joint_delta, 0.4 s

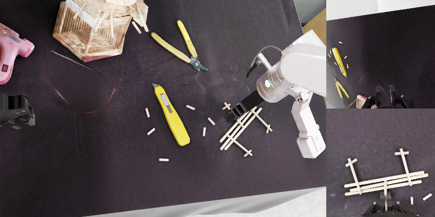R joints 92 44 -124 -85 -69 -54 14, 413 -259 12, 0 0 -100, -49 87 0, 3. L joints -42 58 52 -93 35 -62 -45, 381 177 89, 0 -57 -82, -1 82 -57, 18. Camera 159 184 709, 34 -35 -87, -13 -94 32

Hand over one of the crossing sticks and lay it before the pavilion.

R522506519485579491519497
